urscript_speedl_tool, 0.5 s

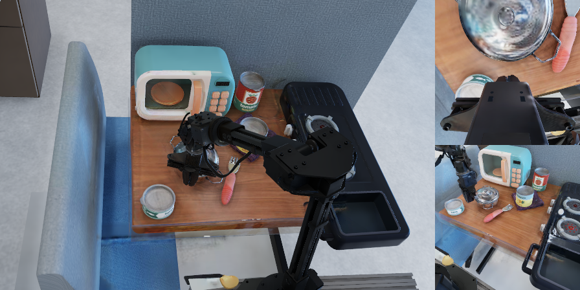R 58 682 485, 1 100 0, 98 -1 -18, 0. Camera 743, 13 76 64, 99 -17 0

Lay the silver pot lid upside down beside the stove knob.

speedl(in_tool([0.026, -0.003, 0.036, 0.04, 0.04, 0.01]), a=5)
rq_move(255)
